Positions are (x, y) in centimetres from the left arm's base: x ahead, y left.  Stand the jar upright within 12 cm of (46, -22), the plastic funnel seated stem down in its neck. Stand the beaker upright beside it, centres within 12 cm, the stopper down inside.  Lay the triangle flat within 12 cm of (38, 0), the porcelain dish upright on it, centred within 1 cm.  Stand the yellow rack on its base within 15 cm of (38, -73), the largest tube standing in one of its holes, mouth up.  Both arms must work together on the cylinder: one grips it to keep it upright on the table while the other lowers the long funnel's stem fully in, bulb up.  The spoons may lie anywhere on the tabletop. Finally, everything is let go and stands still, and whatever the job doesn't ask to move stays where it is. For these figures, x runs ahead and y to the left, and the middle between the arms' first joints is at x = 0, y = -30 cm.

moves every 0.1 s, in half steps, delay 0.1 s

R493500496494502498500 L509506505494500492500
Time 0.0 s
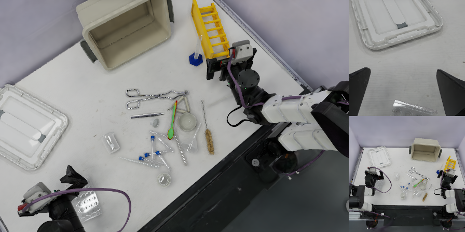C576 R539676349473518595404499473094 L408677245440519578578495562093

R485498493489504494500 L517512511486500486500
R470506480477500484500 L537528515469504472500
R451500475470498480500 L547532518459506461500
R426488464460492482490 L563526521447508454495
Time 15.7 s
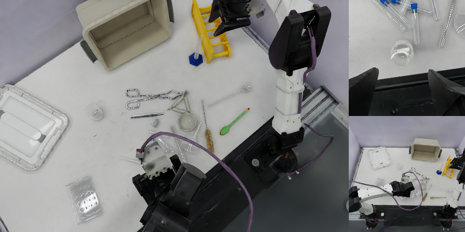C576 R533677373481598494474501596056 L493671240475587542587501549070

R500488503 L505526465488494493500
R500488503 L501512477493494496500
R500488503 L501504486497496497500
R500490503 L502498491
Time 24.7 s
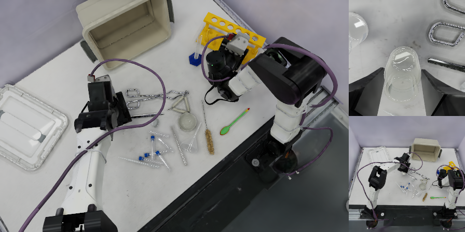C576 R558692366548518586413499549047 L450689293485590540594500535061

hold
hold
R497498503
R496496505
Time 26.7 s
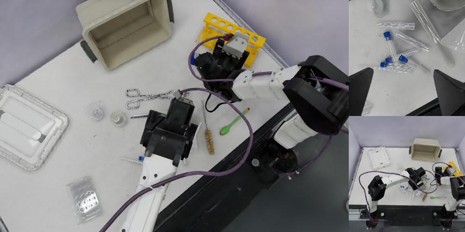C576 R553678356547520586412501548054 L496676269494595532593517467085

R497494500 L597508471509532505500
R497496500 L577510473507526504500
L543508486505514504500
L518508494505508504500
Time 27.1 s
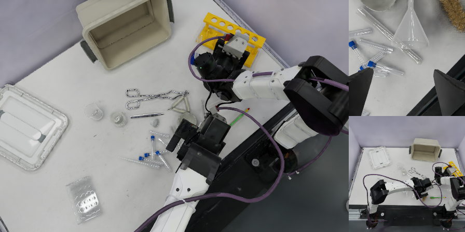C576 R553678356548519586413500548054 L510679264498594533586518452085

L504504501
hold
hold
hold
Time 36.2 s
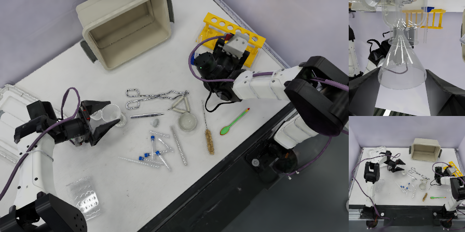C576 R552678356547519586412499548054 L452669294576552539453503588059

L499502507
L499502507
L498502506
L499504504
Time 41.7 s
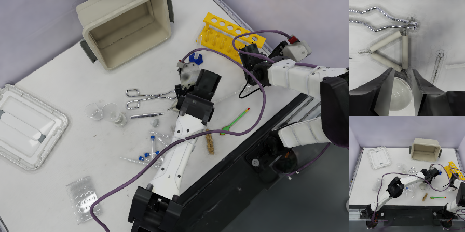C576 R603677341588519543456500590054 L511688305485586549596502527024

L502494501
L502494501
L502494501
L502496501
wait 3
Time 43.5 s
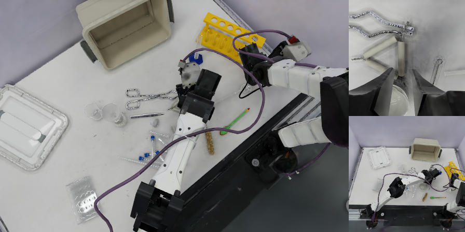C576 R603677341588519543456500590054 L512691307485586549596501526024

L496514505
L496514502
L495522503
L494528508
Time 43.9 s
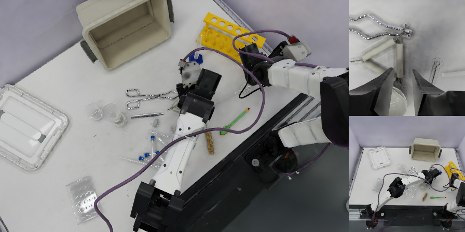C576 R603677341588519543456500590054 L512691308486585550597501526024

L492532509
L491536511
L490534510
L490526510
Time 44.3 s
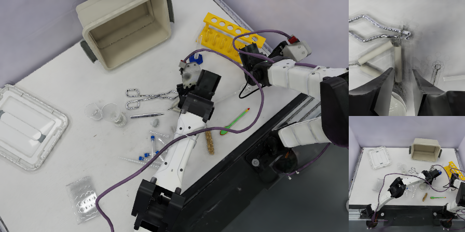C576 R603677341588519543456500590054 L513695308486586549597501525024

L491516511
L490512510
L489512507
L489512504
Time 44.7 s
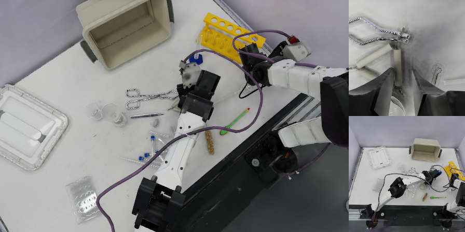C576 R603677341588519543456500590054 L513695309486586550597501525024

L489512504
L489512504
L490512502497498500476
L492512501497498500476
L497510497497500500486
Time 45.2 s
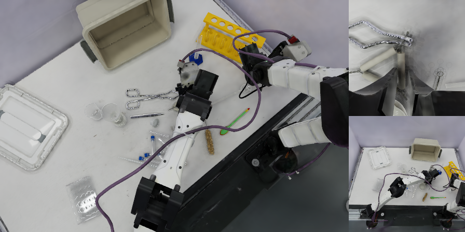C576 R603677341588519543456500590054 L512696310486585550597500526012

L500508497497500500491
L500508497497500500491
L500508497497500500492
L499472504503500500491
L498436509507500498492
L500422510510500498492
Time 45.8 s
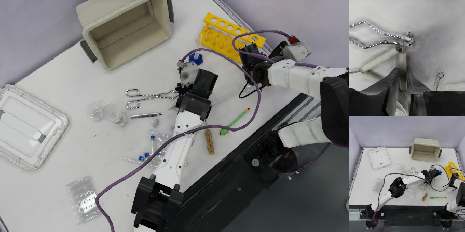C576 R603677341588519543456500590054 L512696310486585550597500526009

L501408514513500497492
L503420513513500497492
L504432508510500498492
L502448504508500499492
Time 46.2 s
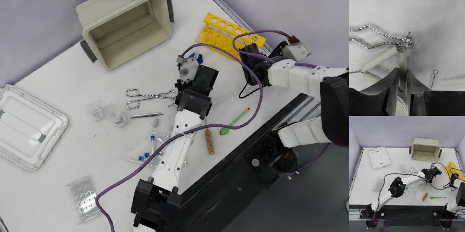C576 R603677341588519543456500590054 L512690311487585552597499526009

L502452504508500499492
L501452506510500498492
L502452507510500498492
L502454507510500498492
L501454506508500499492
L501456506507500498491
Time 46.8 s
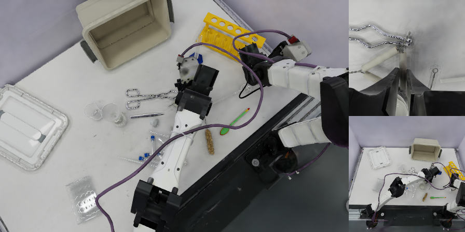C576 R603677341588519543456500590054 L511689311487585552597499526009

L502464504507500498491
L502476504
L500492503
L500506500
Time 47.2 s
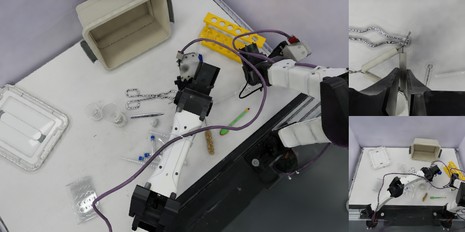C576 R603677341588519543456500590054 L512683312488583555597497526009

L500514500
L500514500
L500514500
L500514500
L500514500
L500512500
L500514500
L500512500
L488492508503504497491
L478470518506508492491
L456452518508514491491
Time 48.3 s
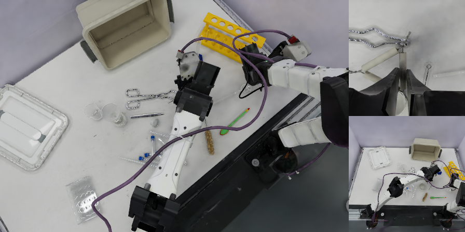C576 R603677341588519543456500590054 L511683312489582556597496525009

L439428517507518488491
L414396509515524489491
L400368505519528490491
L383360491524528494491
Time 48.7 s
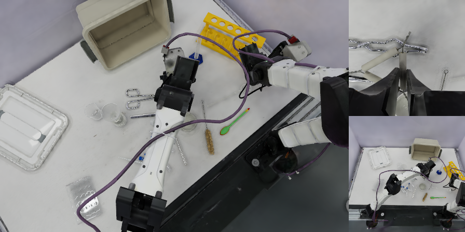C576 R603677341588519543456500590054 L499679314493583555598494521009

L374356489527528496491
L370376472524522499491
L367392463520518501491
L366418446514506501491
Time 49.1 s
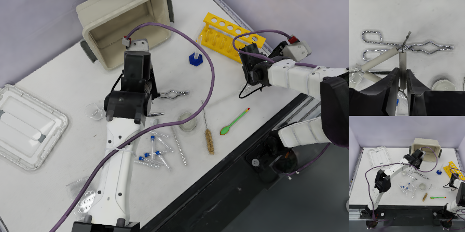C576 R603677341588519543456500590054 L472660310497577564599492514009

L363434436511496499491
L364458423507482495491
L365472419505474494491
L371496414502464494491
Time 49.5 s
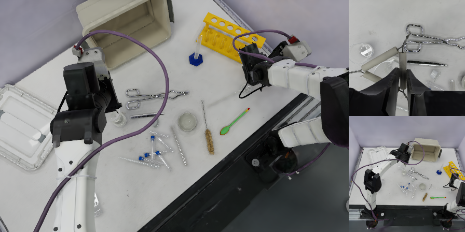C576 R603677341588519543456500590054 L451655300491576564597493523009

L375516412502458494491
L390542414503452497491
L398558416504448498491
L413574423506448499491
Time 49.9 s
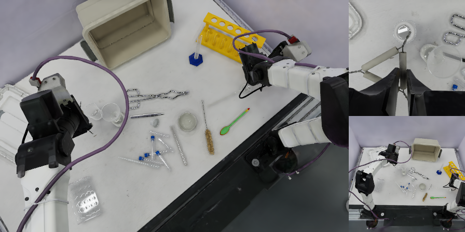C576 R603677341588519543456500590054 L429664282477580555588493546009

L424580429507452504491
L439576442507456504491
L450570448509462505491
L468552463507472504491
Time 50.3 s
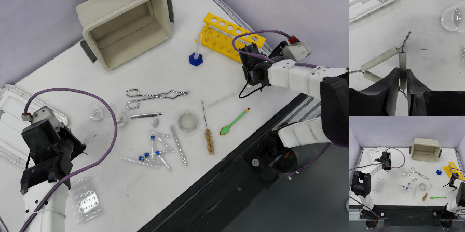C576 R603677341588519543456500590054 L421679269467583546578496563009

L484542469506482502491
L495522481504488501491
L503512487506494499491
L501500493506494499491
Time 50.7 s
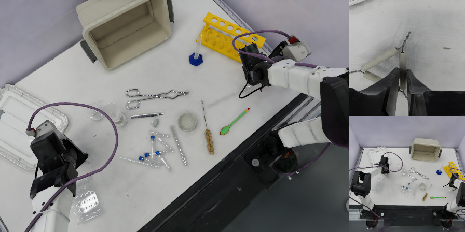C576 R603677341588519543456500590054 L419689262464584541573498569009

L498492499506496499491
L497486503507496501491
L497486503507496501491
L497486503506496499491
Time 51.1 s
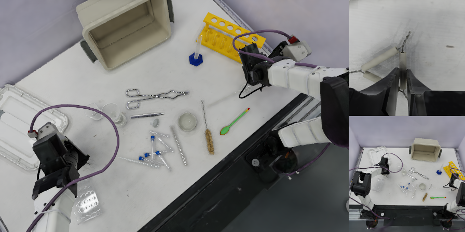C576 R603677341588519543456500590054 L419690262464584541572498569009

L497486500506496499491
L497488500506496499491
L500492500
hold
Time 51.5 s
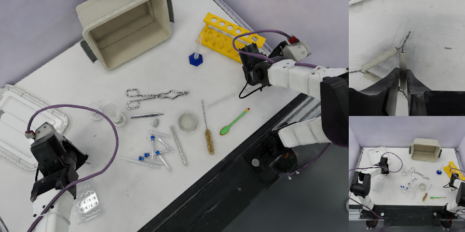C576 R603677341588519543456500590054 L419688262462582542571496570009

L503504500
L503504500
L503504500
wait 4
L499516504493500499491
L499530507487500500491
L498544506484500497491
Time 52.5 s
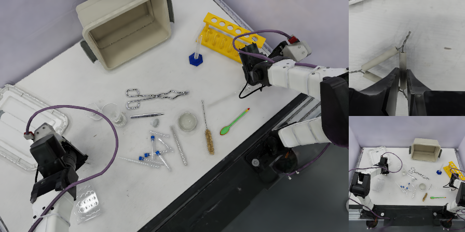C576 R603677341588519543456500590054 L419689262463583542571496571009

L498552506484500497491
L497540500487500500491
L500524500492500501491
L497508503
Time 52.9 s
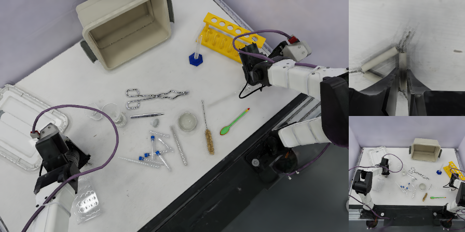C576 R603677341588519543456500590054 L419695262464586537570499571009

L496506505
L496506505
L496506505
L496506505
L496506505
L499502504499502502514
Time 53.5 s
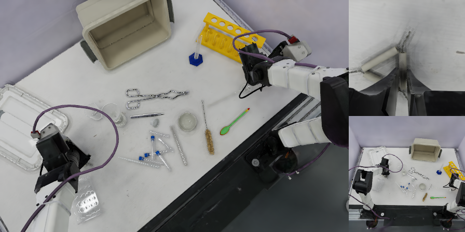C576 R603677341588519543456500590054 L418696262464586536570500571009

L500500503499502502513
L503500503500502500512
hold
hold
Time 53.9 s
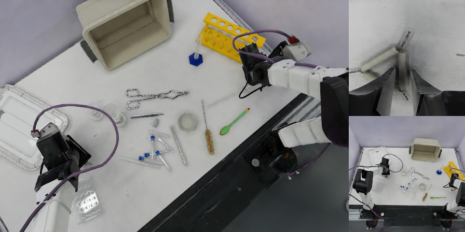C576 R603677341588519543456500590054 L418696262463586536570500571021

hold
L508478499
L516456500500504500500
L533440491494512495500
L548426480489518491500
L566420477486530483500
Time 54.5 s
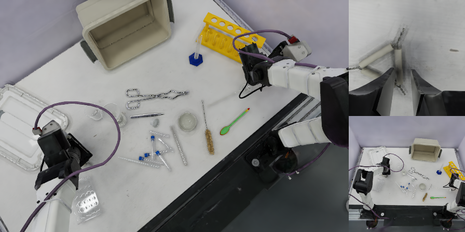C576 R603677341588519543456500590054 L421691262465587534572502569021

L583422478481542476500
L614432485476562470509
L641438487471578463509
L663448492471590469521
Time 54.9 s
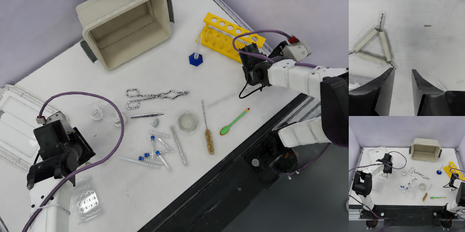C576 R603677341588519543456500590054 L432679265480592535586500550029

L672460497475598474515
L675482499477602484524
L671492501481604492515
L663500510487606497523
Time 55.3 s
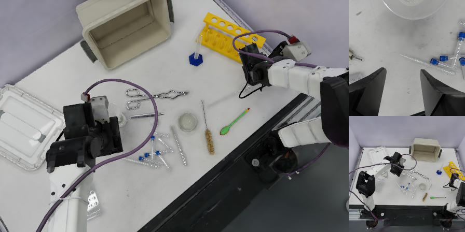C576 R603677341588519543456500590054 L454672269500595533599496510053

L655502520491608498514
L646510527495608496522
L641518531498608496514
L635526531499606494510
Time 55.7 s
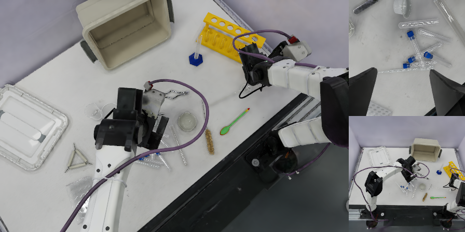C576 R603677341588519543456500590054 L477672277514595527591498458078

L632528532499606494500
L621530533501596493500
L608534527502588491500
L579534521501568493500
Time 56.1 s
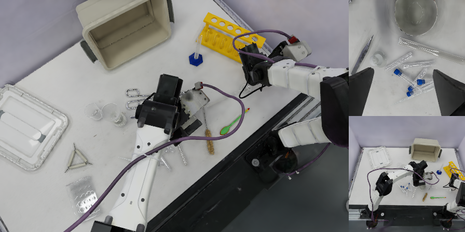C576 R603677341588519543456500590054 L499678287527594520556502417083

L557528522502552494500
L532526511499534494500
L518528500495520493500
L511520486492512494500
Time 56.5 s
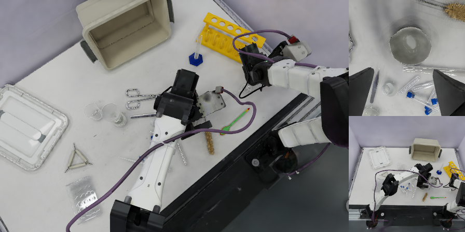C576 R603677341588519543456500590054 L505682292530594517540504408083

L511512486491508492500
L511508486494506492500
L511506486494506492500
L510504485492504491500
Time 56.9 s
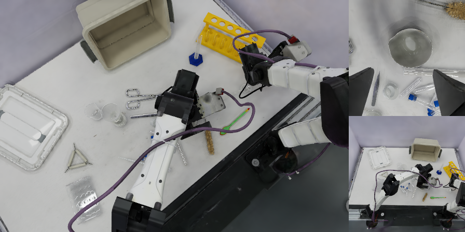C576 R603677341588519543456500590054 L505683292530594516538504408083

L511504483492504491500
L508504484492504494500
L504506485494502495500
L500506487494502498500
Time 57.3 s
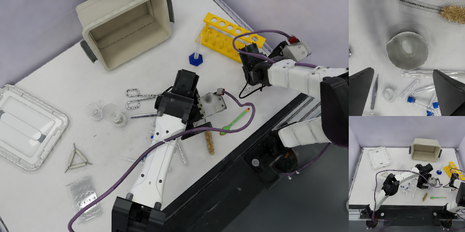C576 R603677341588519543456500590054 L507683292533593515536502407083

L498506490
L497502495
L497502497
hold
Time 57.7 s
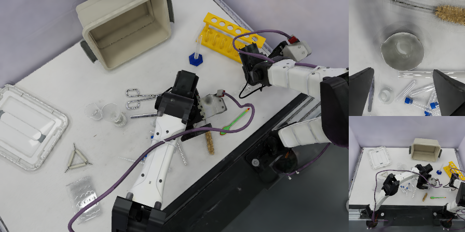C576 R603677341588519543456500590054 L507684291534593513535500406083

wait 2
L502496507504486501500
L505492512507472501500
L510504513507454501500
L513504519510440500500
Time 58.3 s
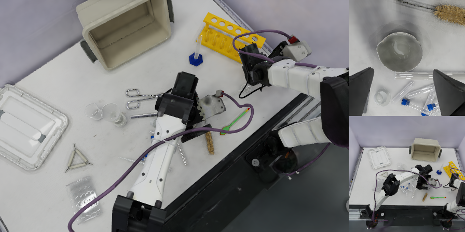C576 R603677341588519543456500590054 L507687289533594512540497408083

L516510521510444500500
L518508525511450499500
L515500536514464499500
L509506536514476499500
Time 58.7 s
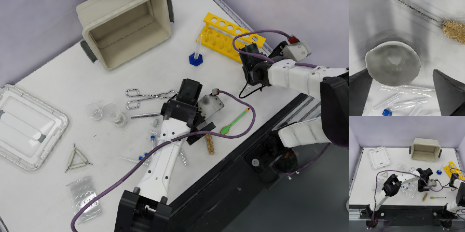C576 R603677341588519543456500590054 L509694288528595516560496420083

L506500531513484500500
L504500524510490500500
L500500518509492502500
L500500516507494504500
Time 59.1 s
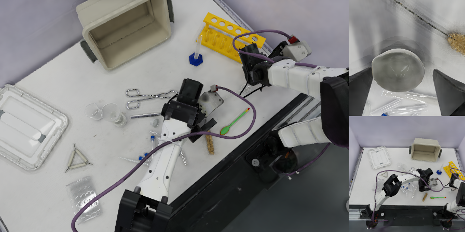C576 R603677341588519543456500590054 L510694290529594520563497423083

L500500516507494504500
L499498514507494504500
L500498513506494502500
L501498508
